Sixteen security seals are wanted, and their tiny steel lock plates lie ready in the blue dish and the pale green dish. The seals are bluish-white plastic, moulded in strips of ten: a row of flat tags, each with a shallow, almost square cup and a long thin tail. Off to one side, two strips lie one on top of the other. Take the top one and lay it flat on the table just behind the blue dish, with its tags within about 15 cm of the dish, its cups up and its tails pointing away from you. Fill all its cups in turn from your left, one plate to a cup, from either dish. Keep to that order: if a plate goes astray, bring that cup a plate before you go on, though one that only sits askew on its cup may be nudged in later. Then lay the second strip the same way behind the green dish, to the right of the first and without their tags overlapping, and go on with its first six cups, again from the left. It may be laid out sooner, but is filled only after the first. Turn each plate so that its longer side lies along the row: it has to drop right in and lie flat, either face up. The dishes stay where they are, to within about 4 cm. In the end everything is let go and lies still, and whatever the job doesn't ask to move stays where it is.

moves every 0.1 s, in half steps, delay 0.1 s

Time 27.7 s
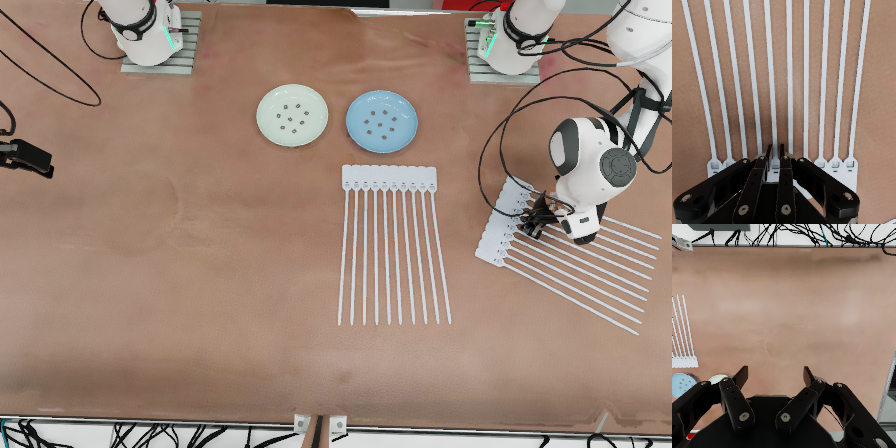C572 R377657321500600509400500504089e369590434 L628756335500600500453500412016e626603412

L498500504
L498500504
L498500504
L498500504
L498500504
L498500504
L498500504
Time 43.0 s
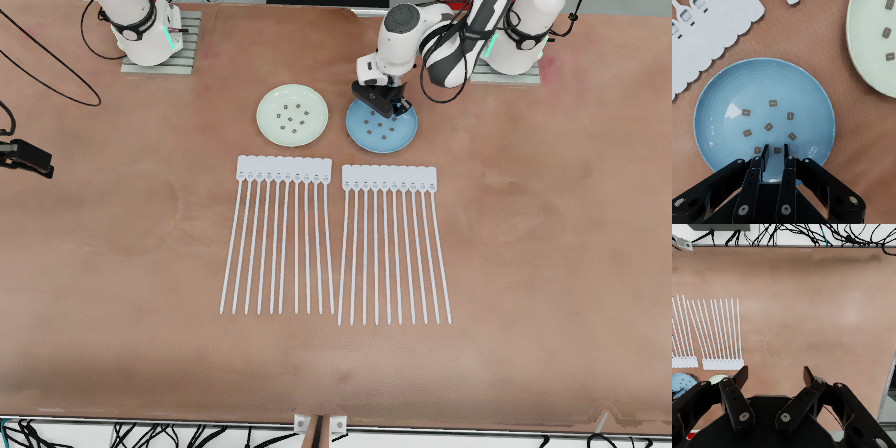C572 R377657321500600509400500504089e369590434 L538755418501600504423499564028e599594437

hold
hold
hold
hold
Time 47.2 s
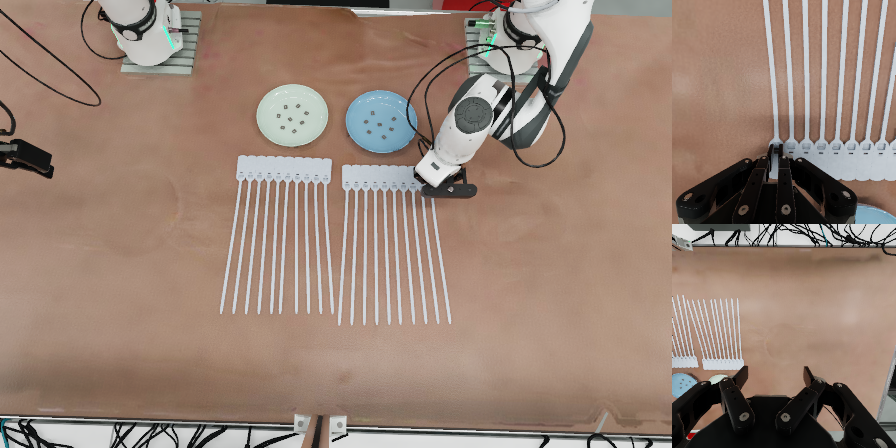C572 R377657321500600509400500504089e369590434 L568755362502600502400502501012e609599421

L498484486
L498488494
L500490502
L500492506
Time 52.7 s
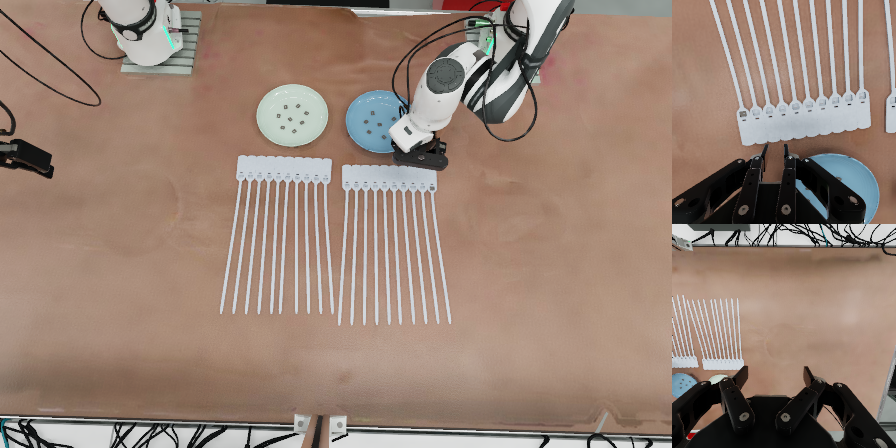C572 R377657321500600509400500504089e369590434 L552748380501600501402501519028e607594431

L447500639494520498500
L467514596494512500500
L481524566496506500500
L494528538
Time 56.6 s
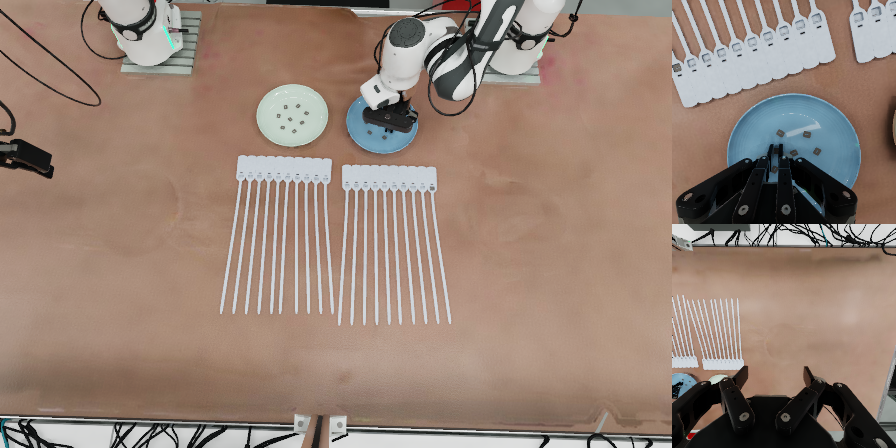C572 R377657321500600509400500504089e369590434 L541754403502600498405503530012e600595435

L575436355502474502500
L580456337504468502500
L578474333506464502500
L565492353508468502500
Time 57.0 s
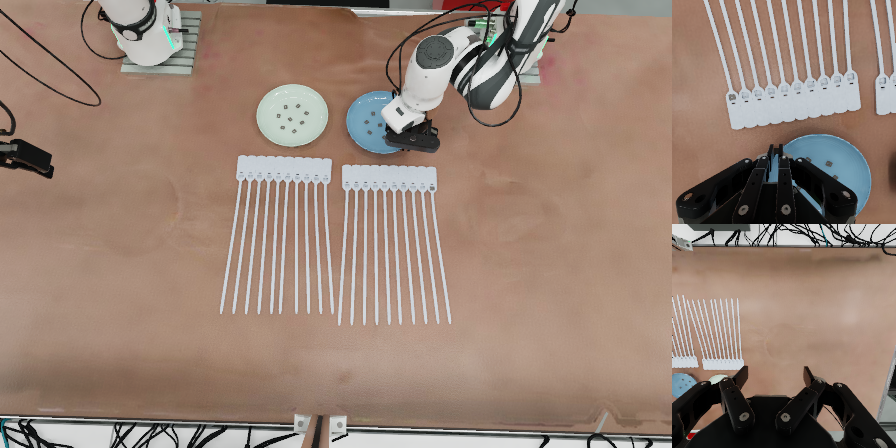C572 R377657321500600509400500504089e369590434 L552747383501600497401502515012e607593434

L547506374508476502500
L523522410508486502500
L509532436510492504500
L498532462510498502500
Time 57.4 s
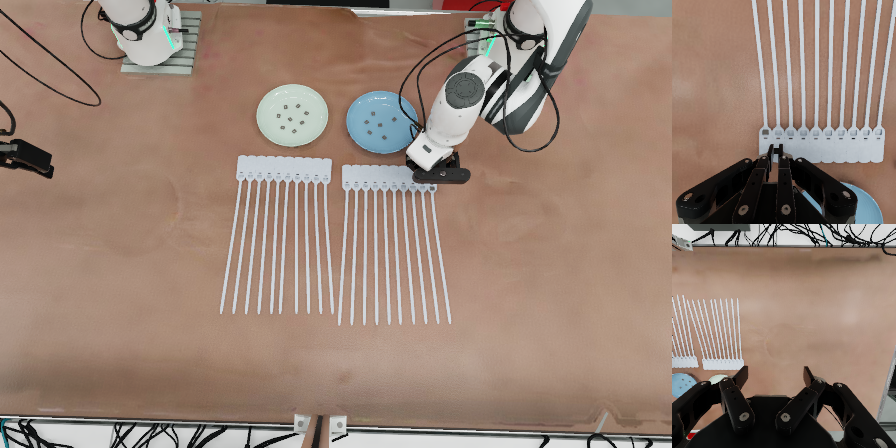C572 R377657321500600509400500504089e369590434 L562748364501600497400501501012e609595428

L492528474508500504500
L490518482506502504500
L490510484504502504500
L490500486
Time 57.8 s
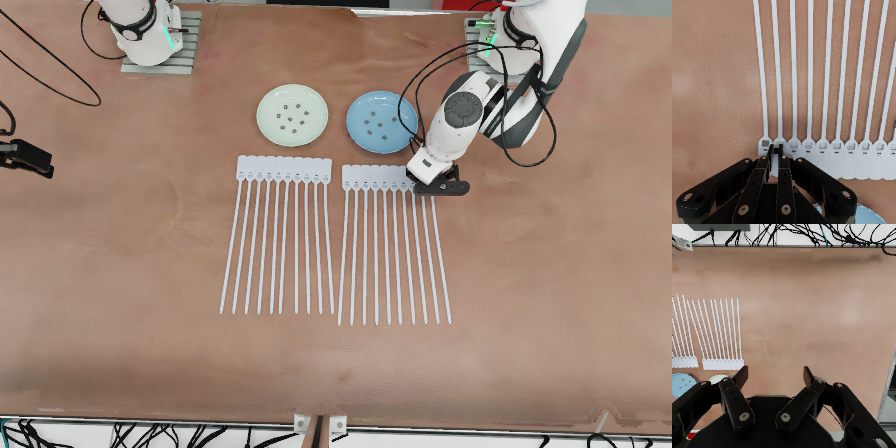C572 R377657321500600509400500504089e369590434 L563753362502600500400502499012e607599422

L492494486
L492492486
L490490486
L490492488
L490492488
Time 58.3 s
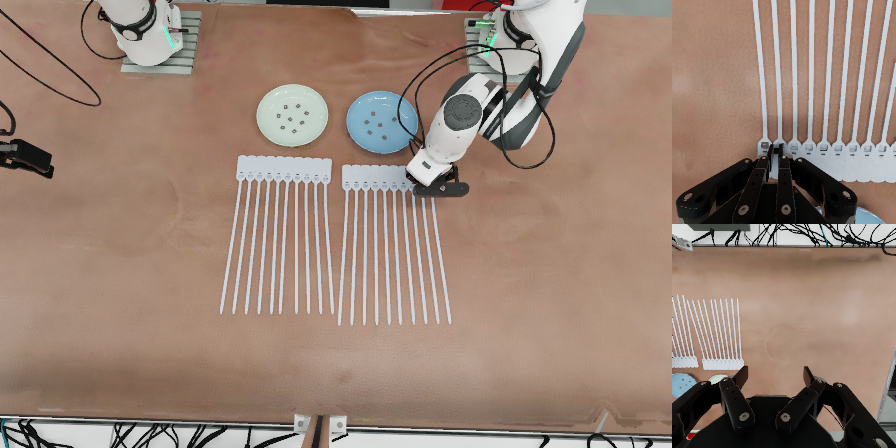C572 R377657321500600509400500504089e369590434 L563754361502600500400502499012e607599421

L492492490
L496496494
hold
L498500504
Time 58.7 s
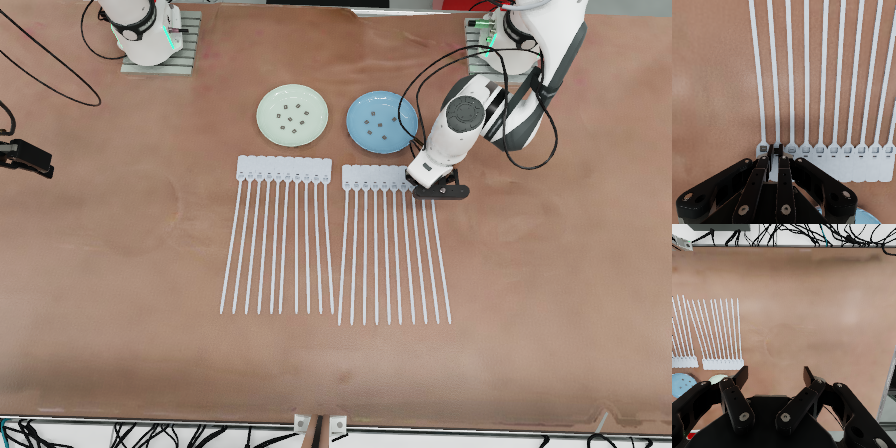C572 R377657321500600509400500504089e369590434 L562753359500600500400500500012e607600421

L498500506
L498500506
L500500504
hold
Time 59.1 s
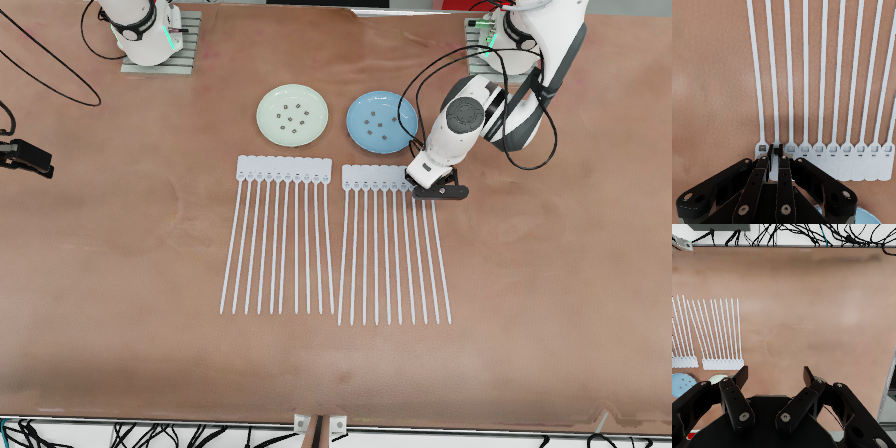C572 R377657321500600509400500504089e369590434 L562753360500600501400500500012e607600421

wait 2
L502502500e500500500
L500508502e498504496
L500512502e496506494
L500510500e496506494
L500508500
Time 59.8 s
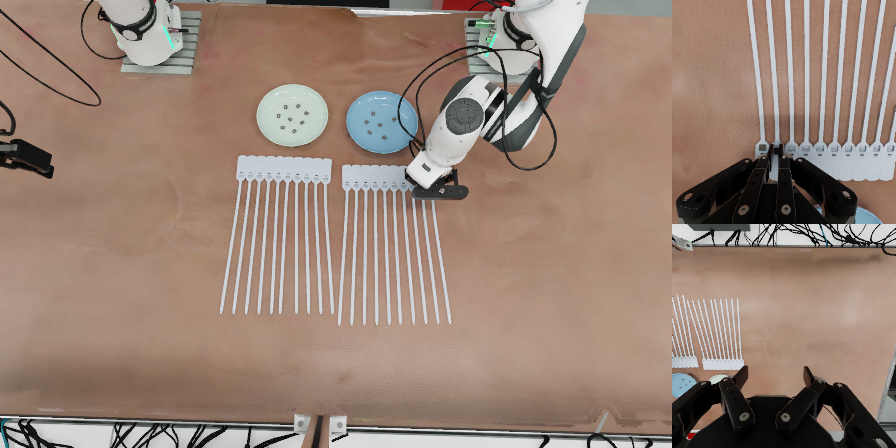C572 R377657321500600509400500504089e369590434 L562754360500600502400500500012e607600420

L498504496
L498502496
L498500496
hold
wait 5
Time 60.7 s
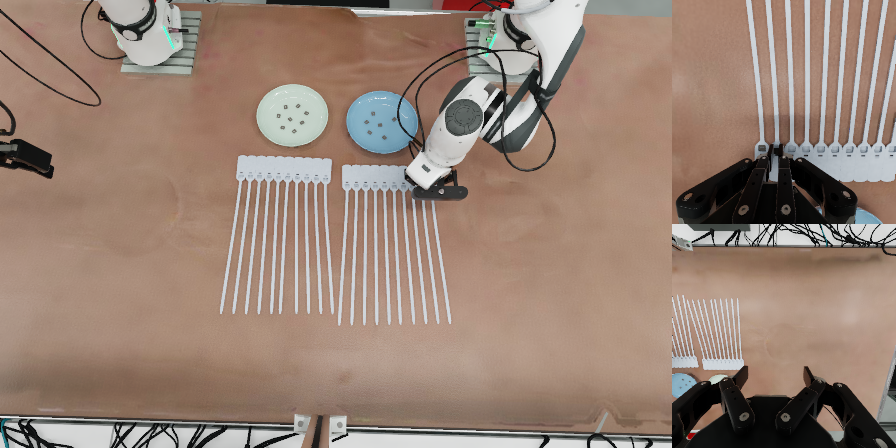C572 R377657321500600509400500504089e369590434 L562754360500600502400500500012e607600420

hold
hold
hold
Le498500500
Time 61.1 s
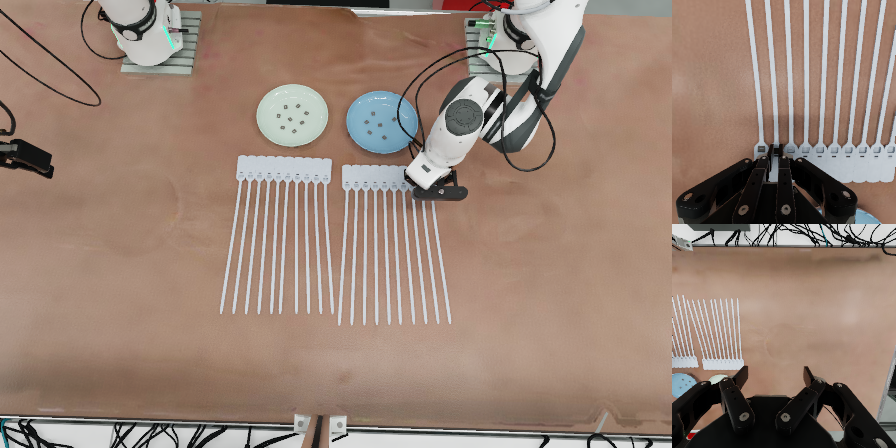C572 R377657321500600509400500504089e369590434 L562754360500600501400500500012e607600420

Le498500500
Le498500500
Le500500502
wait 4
Le500500500
Le500500500
Le500500502
Le500500502
hold
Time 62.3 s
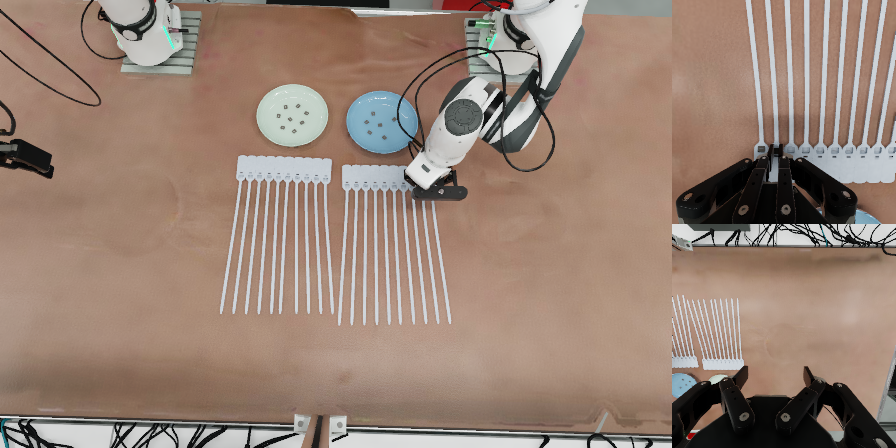C572 R377657321500600509400500504089e369590434 L562754360500600501400500500012e607600420

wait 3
L502498500500500500516
L502498500500500500516
L502498500500500500515
hold
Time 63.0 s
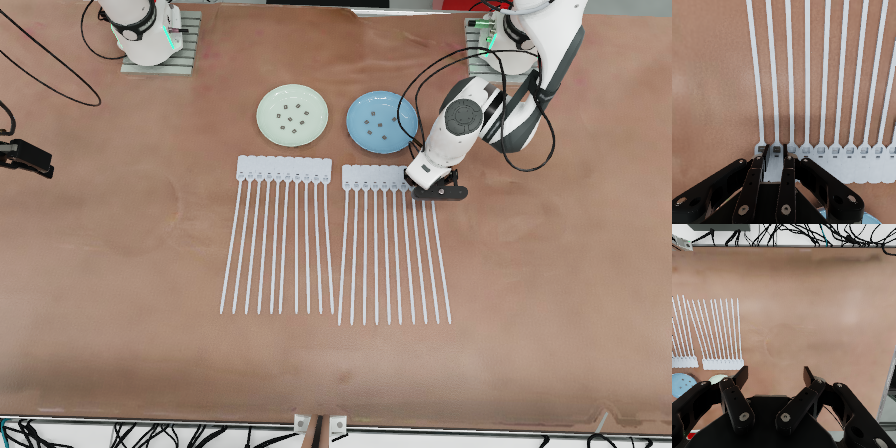C572 R377657321500600509400500504089e369590434 L562755360500600501400500500026e607600420

L500486504
L498474506
L488452536500488500500
L479430570500476498500
L465436618502458498500
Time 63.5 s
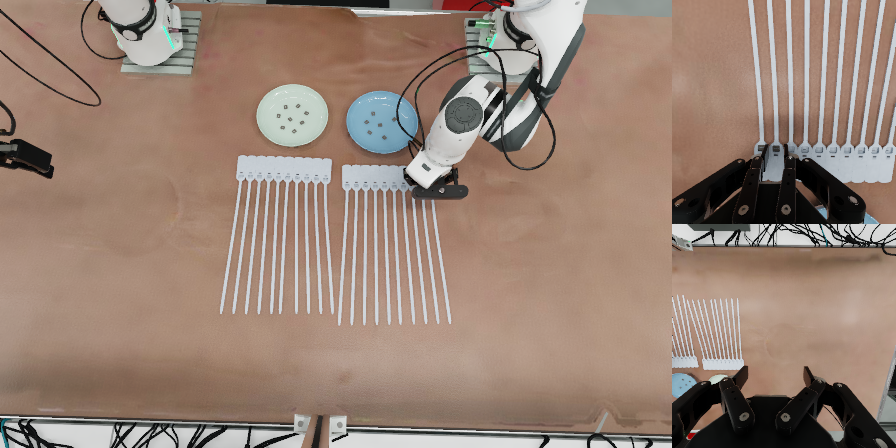C572 R377657321500600509400500504089e369590434 L561753361500600500400500497028e607599422

L456448654502446496500
L454466674504436496500
L456478676502430496500
L456486668502430498500
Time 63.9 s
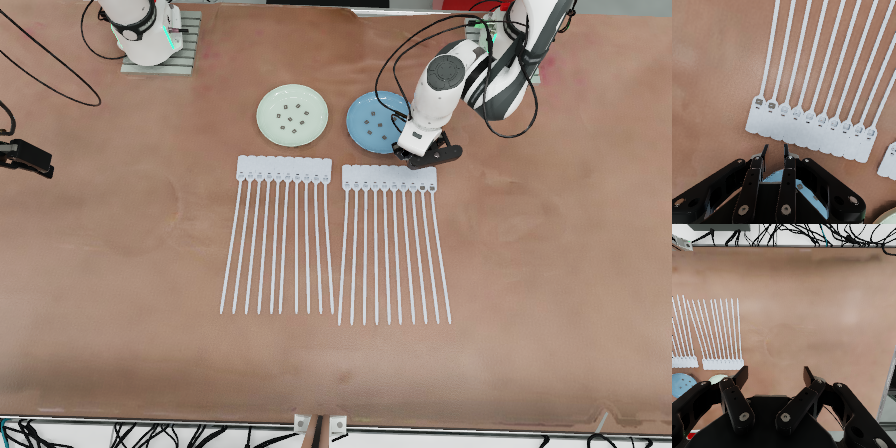C572 R377657321500600509400500504089e369590434 L553747381503600500404503470028e606593433

L458488660500432500500
L463502634500444500500
L471514608500456502500
L481522572502470502500
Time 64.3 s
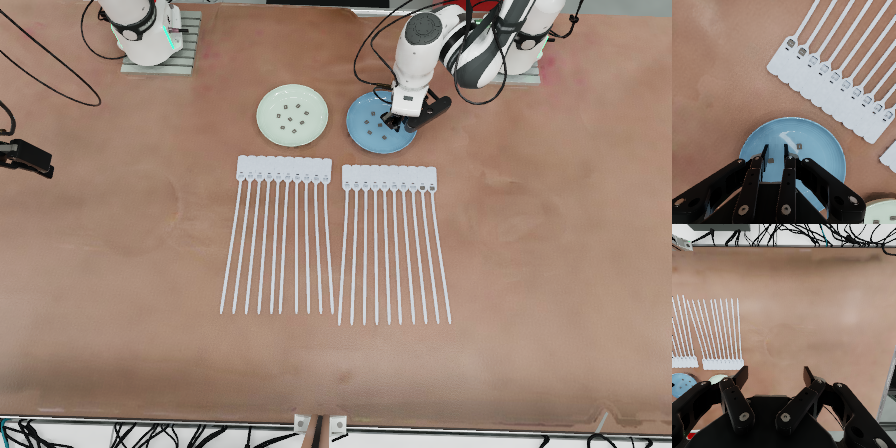C572 R377657321500600509400500504089e369590434 L546748404504600500419504442028e604591442

L488528546502480502500
L492530524502488500500
L492530514502492500500
L492528508
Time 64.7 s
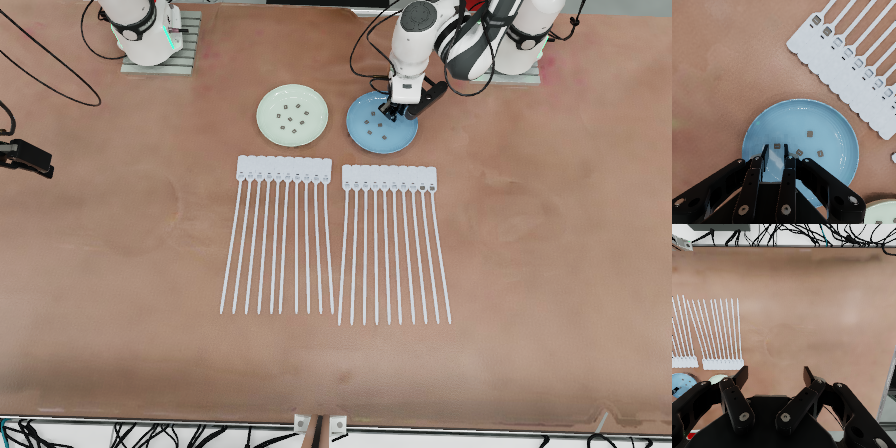C572 R377657321500600509400500504089e369590434 L545750412504600500425503434028e602591444

L494524502
L494520500
L494514498
L494512498
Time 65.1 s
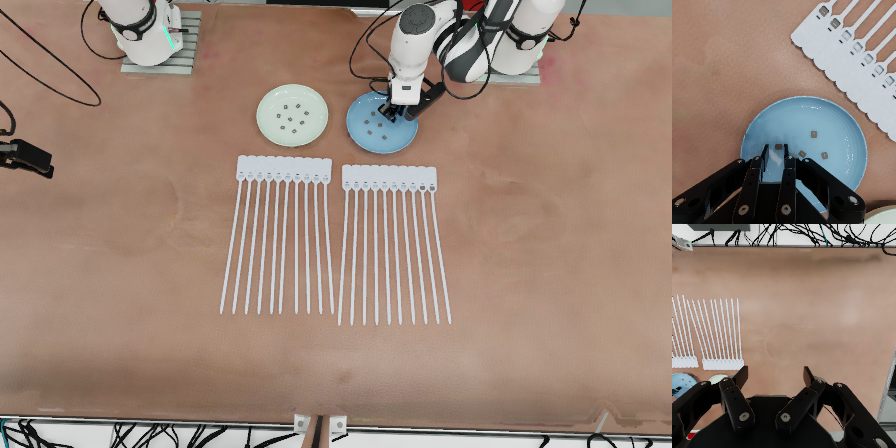C572 R377657321500600509400500504089e369590434 L545753413504600501426503433028e601592442

L492510498
L492512496
L492512496
L492512498
L492514498
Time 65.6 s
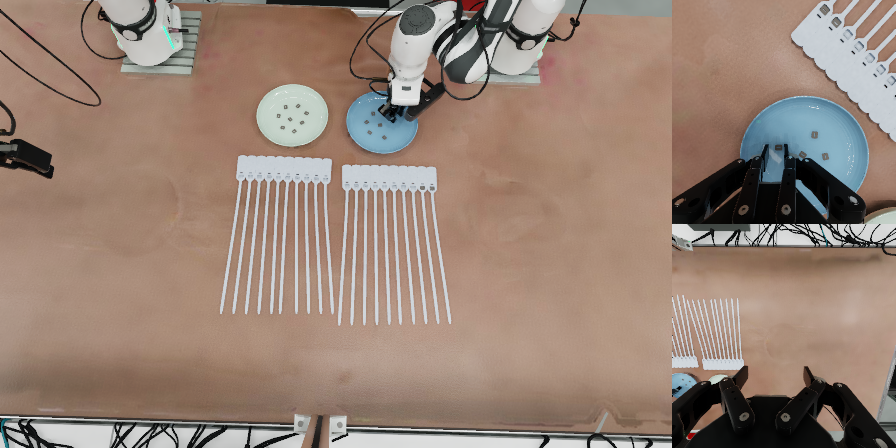C572 R377657321500600509400500504089e369590434 L545753413504600501426503433028e600592442

L492514498
L492514496
L492512496
L492510496
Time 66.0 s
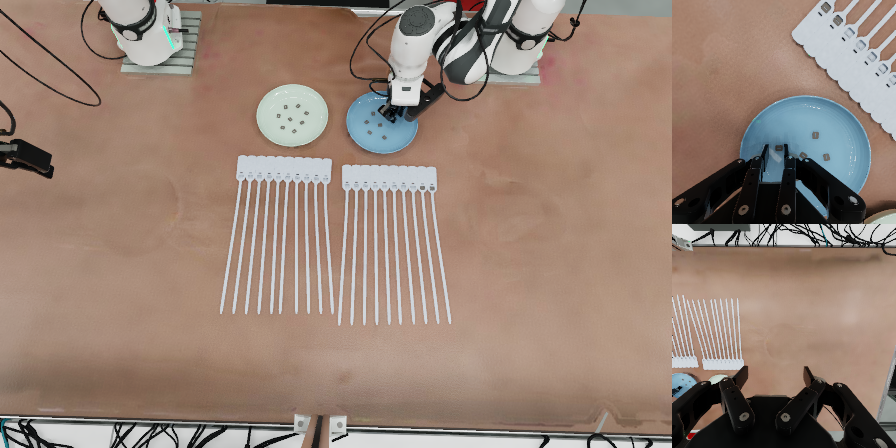C572 R377657321500600509400500504089e369590434 L545754414504600501426503433028e600593442

L492508496
L492508496
L492508496
L492506496
L494506498
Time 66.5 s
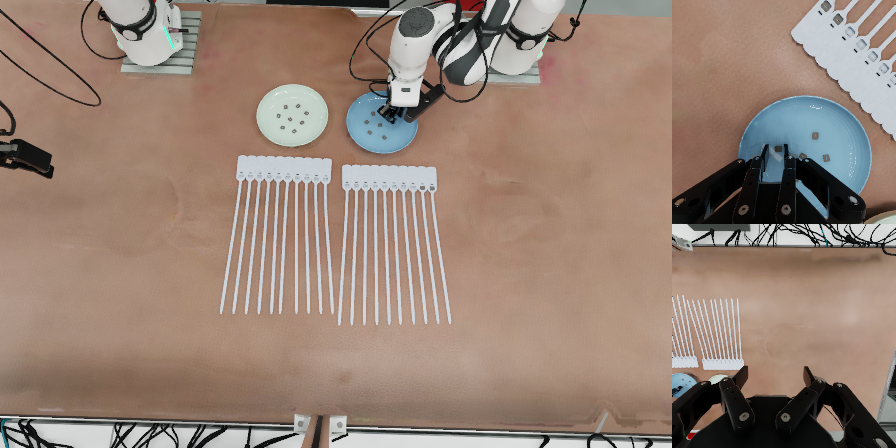C572 R377657321500600509400500504089e369590434 L545755413503600501426503433028e599593441

L496504500
L500504502
L502504502
L504504504
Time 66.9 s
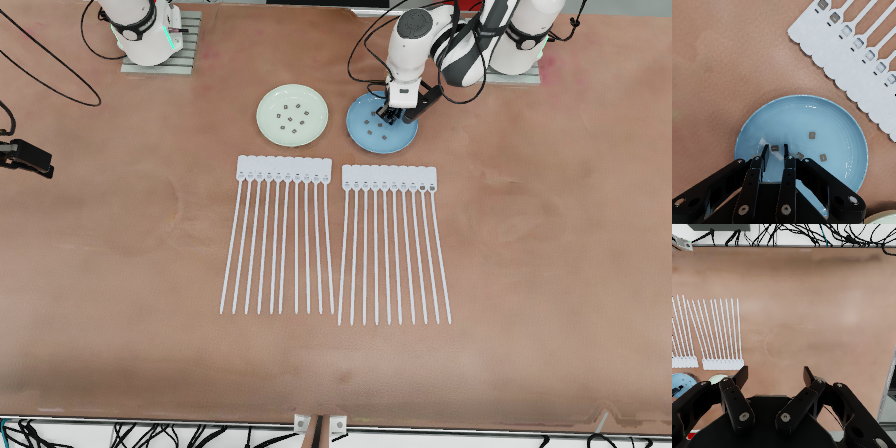C572 R377657321500600509400500504089e369590434 L544755413503600501426503433028e599593440

L504504504
L504504504502500500484
L504504504502500500484
L504504504502500500485
L504500504
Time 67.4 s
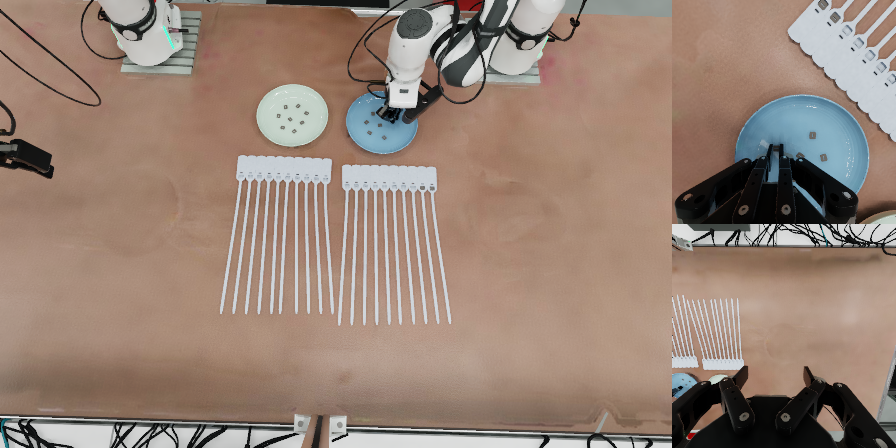C572 R377657321500600509400500504089e369590434 L544755413503600501426503433013e599593440

L504500506
L506498506
L506486506
L506474506
L512448480502508500500
L518424454502516500500
L527424406502536502500
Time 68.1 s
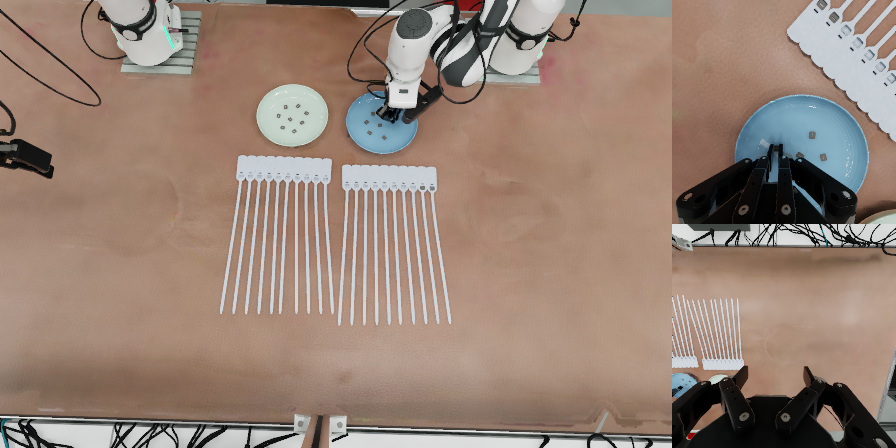C572 R377657321500600509400500504089e369590434 L544754412503600501425503434012e599593440

L539432368502552504500
L545452352502566504500
L546470350504572504500
L541480352504574502500
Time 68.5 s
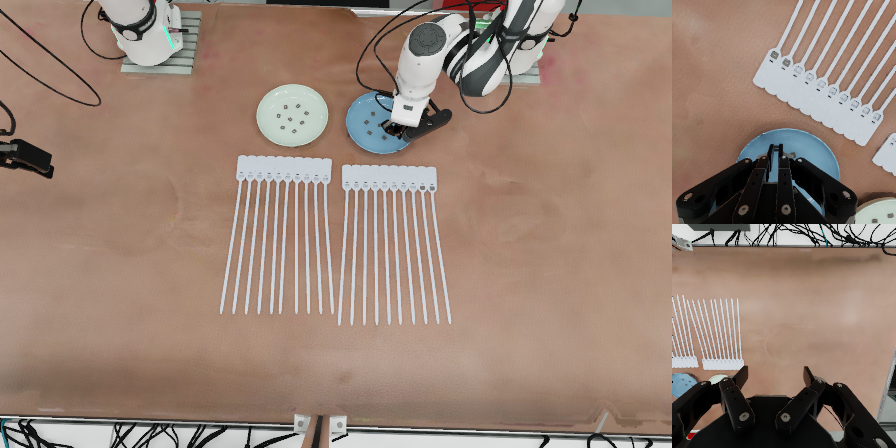C572 R377657321500600509400500504089e369590434 L548747393502600500410502456012e605592438

L535490356504576502500
L525504372504564502500
L521514388504552502500
L513522420504534500500
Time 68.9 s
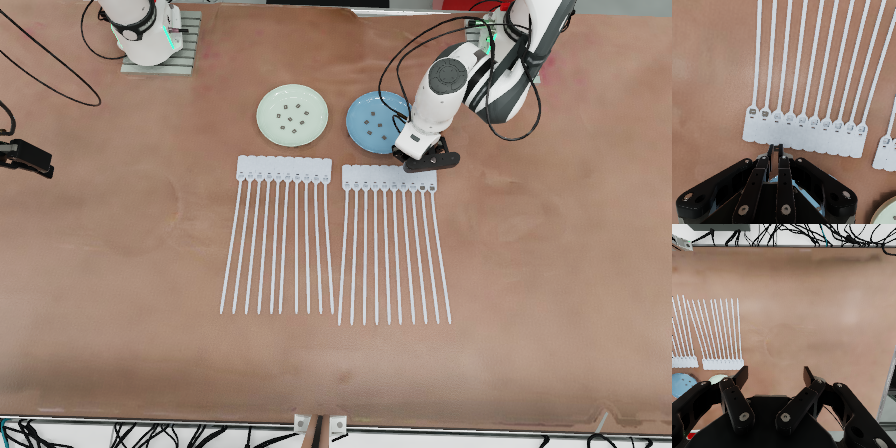C572 R377657321500600509400500504089e369590434 L554746371500600499401500488012e607595430

L509526444504524500500
L504522468504514500500
L502514480504510500500
L500506486502508500500
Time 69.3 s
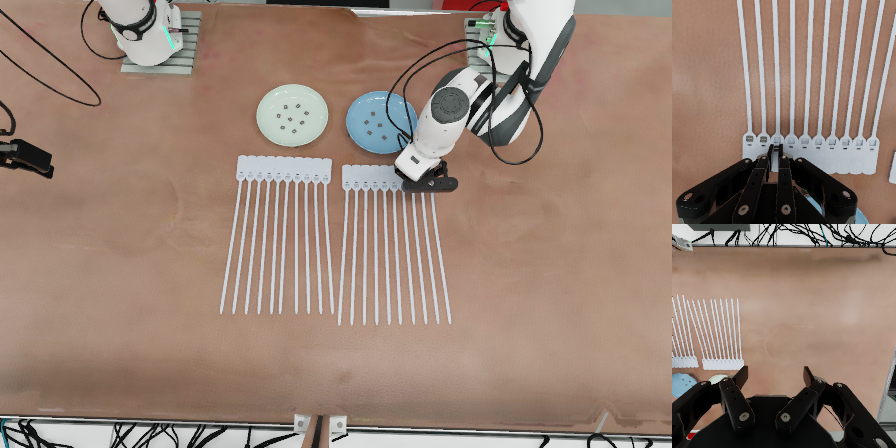C572 R377657321500600509400500504089e369590434 L555752363501600500400501498012e605599423

L502498488502506502500
L502490490500506502500
L502486492500506502500
L502484492500506502500
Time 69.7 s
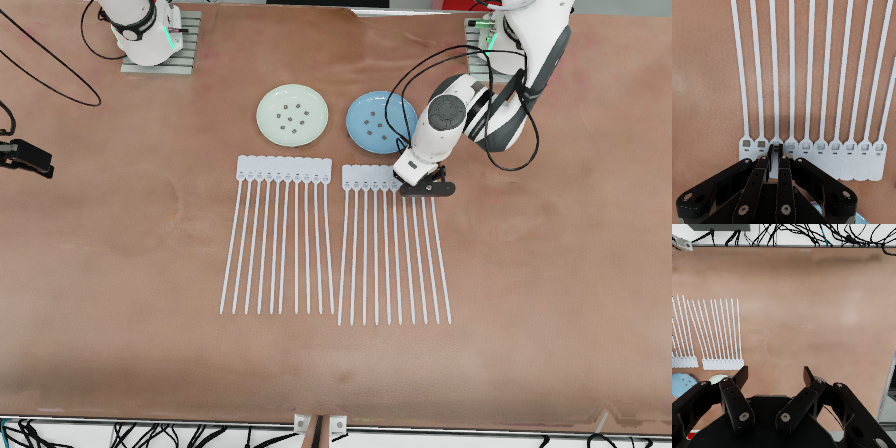C572 R377657321500600509400500504089e369590434 L555754362501600501400501499012e604601420

L502484492500506502500
L502484492500506502500
L504484494
L504486500
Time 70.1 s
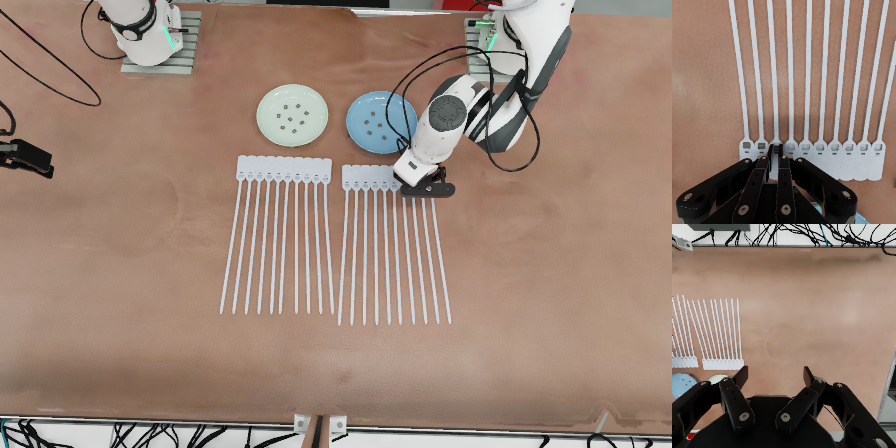C572 R377657321500600509400500504089e369590434 L555754361501600501400501500012e604601420

L502488504
L500488508
L500490508
L502492508
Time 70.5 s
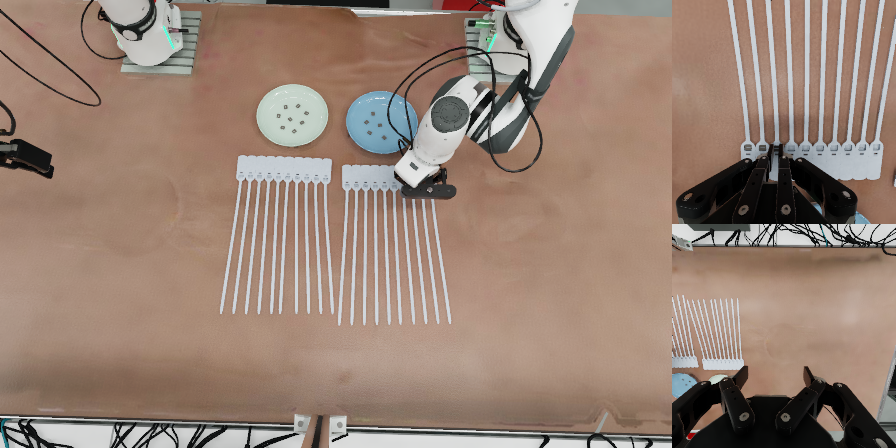C572 R377657321500600509400500504089e369590434 L555753360500600501400500502012e605601420

L502494508
L504498506
L504502506
L502502506
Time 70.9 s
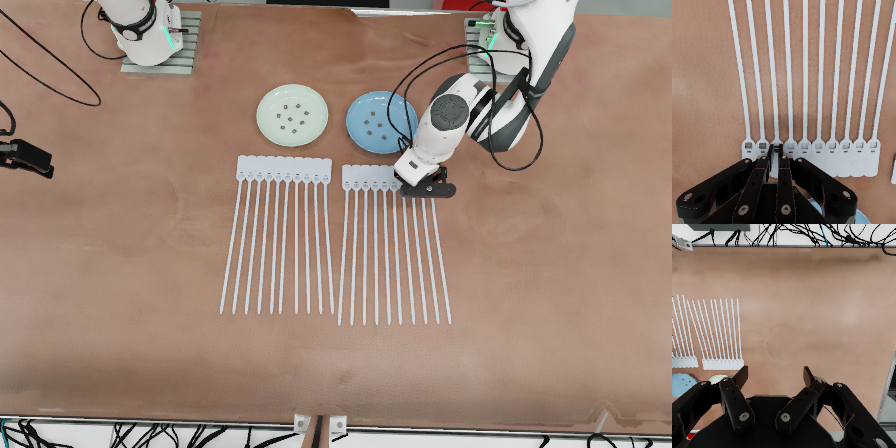C572 R377657321500600509400500504089e369590434 L555752361501600501400501502012e605600421

L502502506
hold
hold
hold
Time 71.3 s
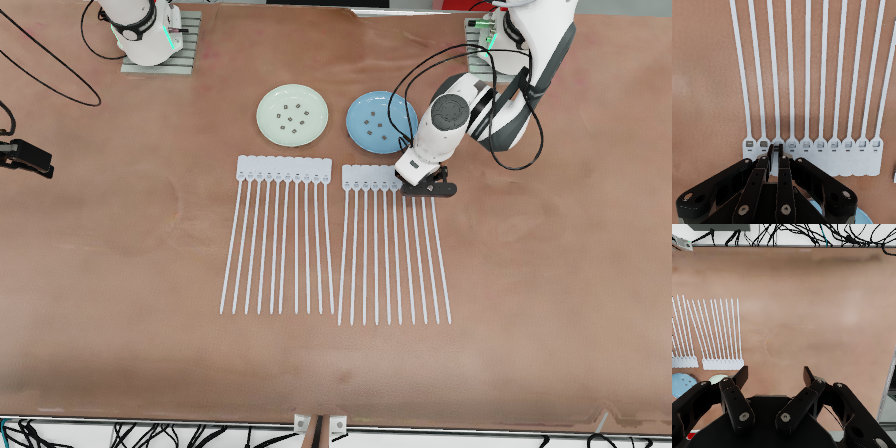C572 R377657321500600509400500504089e369590434 L556752362501600502400501501012e605600421

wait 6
L498506498e498504496
L498514498e496508492
L498518498e494510490
L498518498e494510490
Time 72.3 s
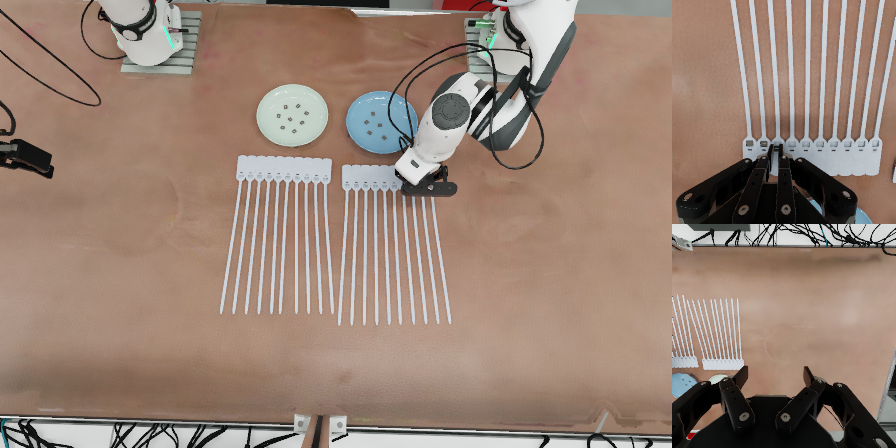C572 R377657321500600509400500504089e369590434 L556752362500600501400500501012e606600421

L498516496
L496514496
L496514494
L496514494
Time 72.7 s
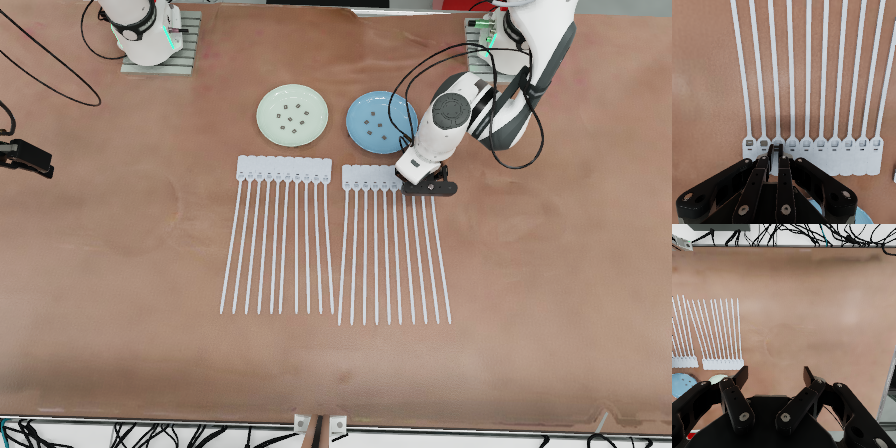C572 R377657321500600509400500504089e369590434 L556753362500600501400500501012e605600421

L496512494
L498508494
L498504492
L496500492
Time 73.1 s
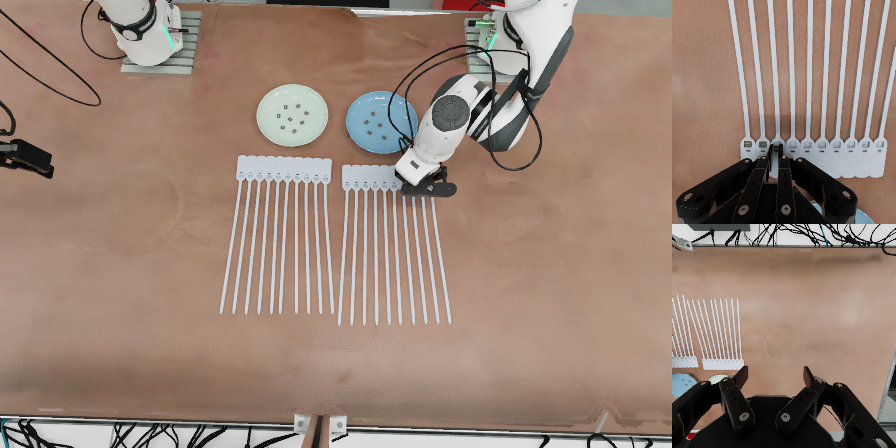C572 R377657321500600509400500504089e369590434 L556755362500600502400500501012e605601420

L496498494
L498498496
hold
hold
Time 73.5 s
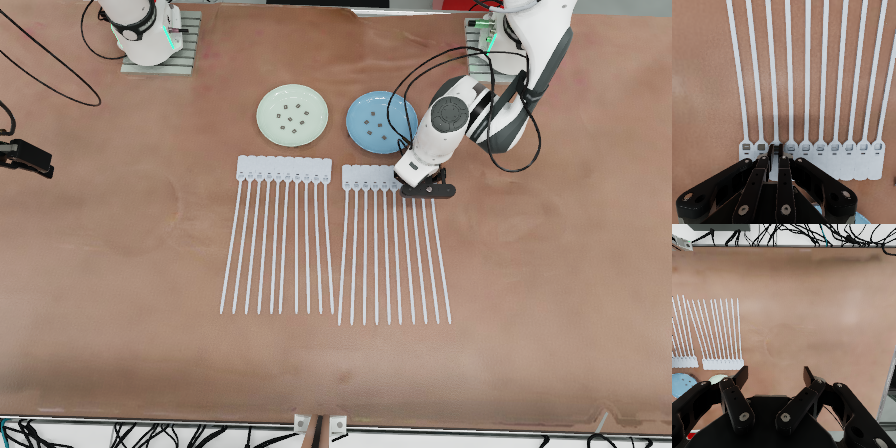C572 R377657321500600509400500504089e369590434 L555754361500600501400500501012e605601420

L504500502
L504500502
hold
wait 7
L500498500500498500516
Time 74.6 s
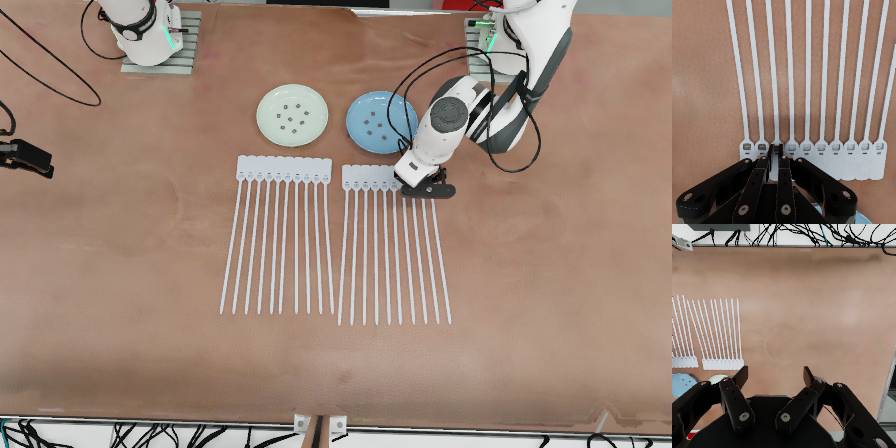C572 R377657321500600509400500504089e369590434 L556755361500600501400500502012e605601420

L500498500500498500516
L500498500500498500515
hold
L498484502
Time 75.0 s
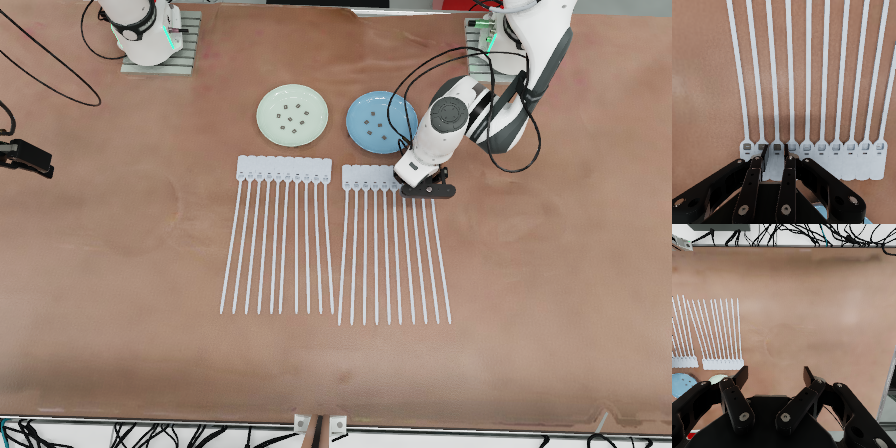C572 R377657321500600509400500504089e369590434 L556755361500600501400500502028e605601420

L496472506
L480450540500496500500
L465430574498494502500
L445436625498490502500
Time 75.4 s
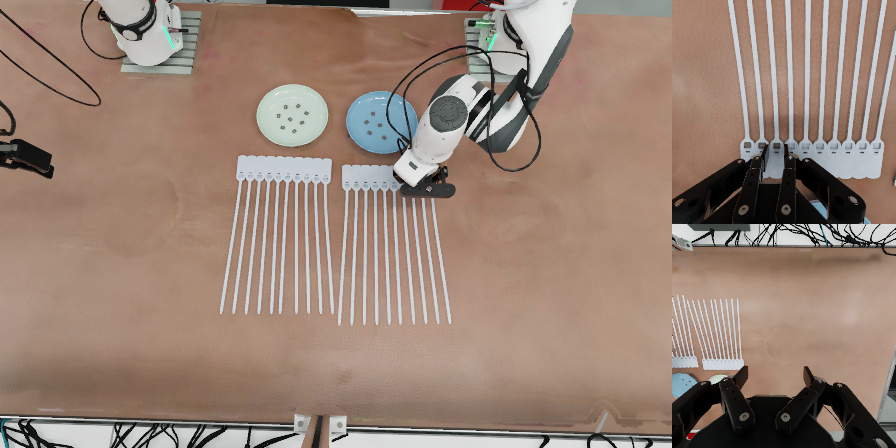C572 R377657321500600509400500504089e369590434 L554753362501600502400501501028e605600421

L436452665498488502500
L436470687498486502500
L438482691498486504500
L446498667498486506500
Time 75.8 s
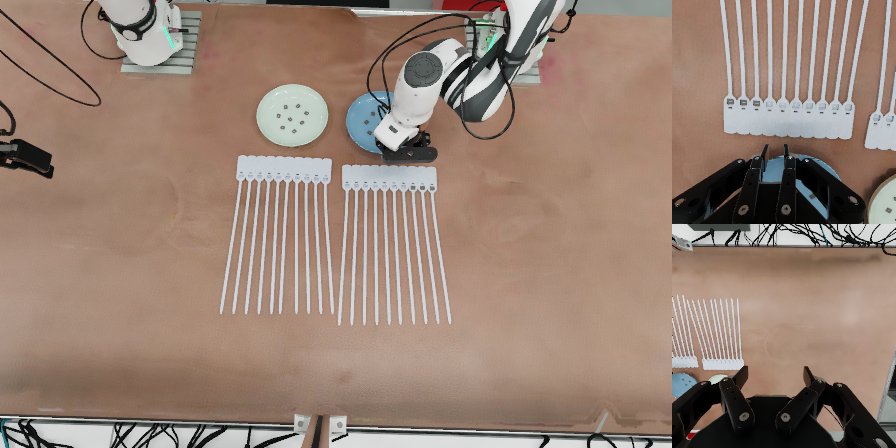C572 R377657321500600509400500504089e369590434 L543747383502600501400502496028e603595431

L453508644498486506500
L469522600498488506500
L481530568498492506500
L490532536498494506500
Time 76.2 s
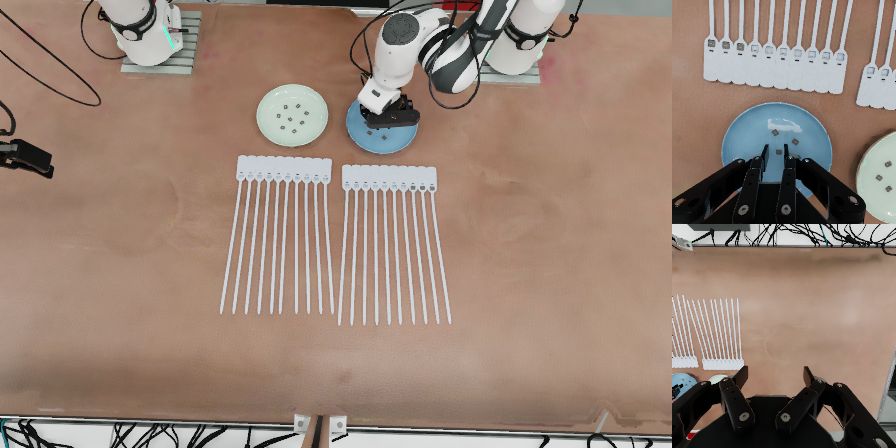C572 R377657321500600509400500504089e369590434 L535748404502600501400502491028e600594438

L496534518498496504500
L500532508
L500528506
L496520504
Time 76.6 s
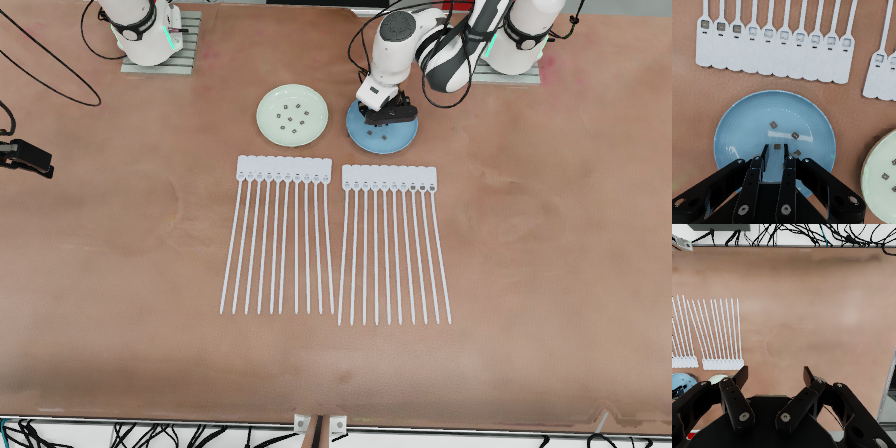C572 R377657321500600509400500504089e369590434 L535752408502600500401502489028e598595438

L494516504
L494512504
L494510502
L494510502
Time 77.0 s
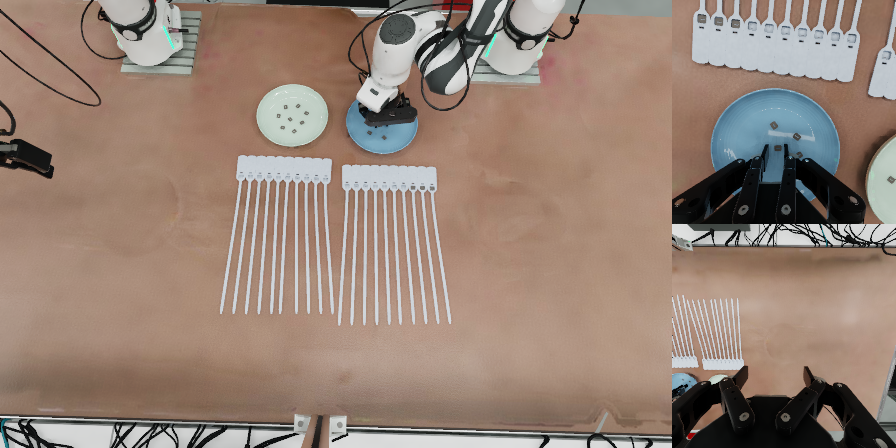C572 R377657321500600509400500504089e369590434 L535754408502600501401502489028e597596437

L494510502
L494512502
L494512502
L496512504
L498510502
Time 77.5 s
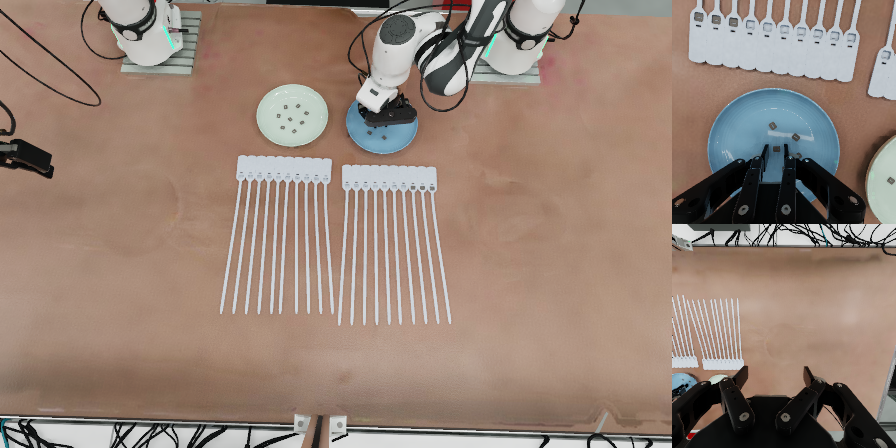C572 R377657321500600509400500504089e369590434 L534754408501600500401501489028e596596436

L498508502
L498506502
L496504502
L498504502
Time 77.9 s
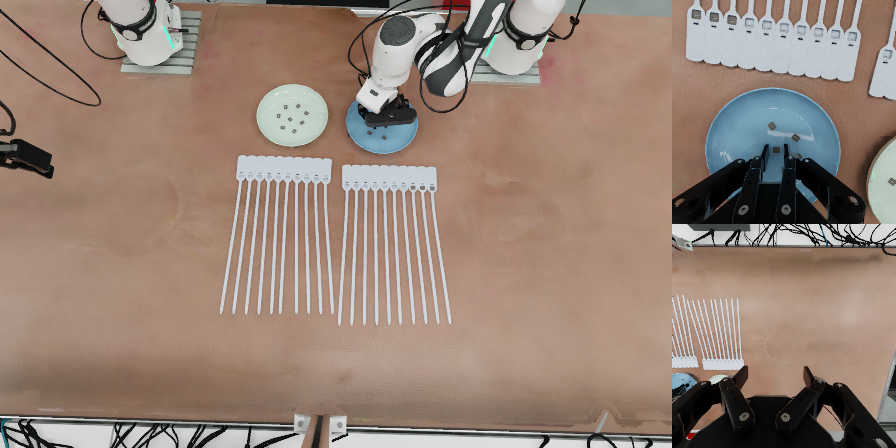C572 R377657321500600509400500504089e369590434 L534755408501600500401501489028e596596436

L500504502
L502504502
L504504504
L504504504
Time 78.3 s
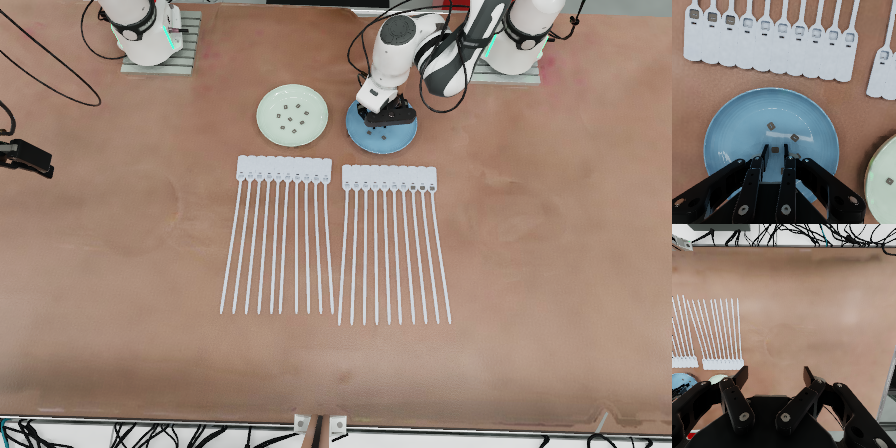C572 R377657321500600509400500504089e369590434 L533755408500600500401500489028e596596436

L504504504
L504504504
L504504504500500500484
L504504504500500500484
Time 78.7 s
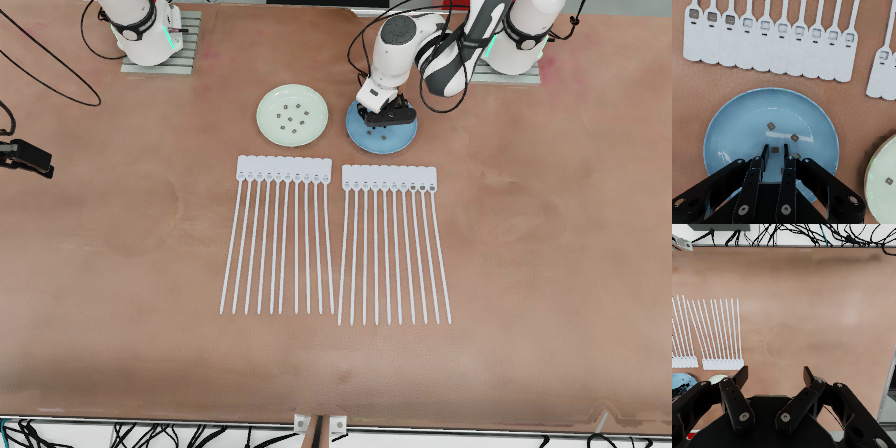C572 R377657321500600509400500504089e369590434 L533755408499600499401499489028e595596436

L504504504500500500485
L508504504
L510504506
L510502506
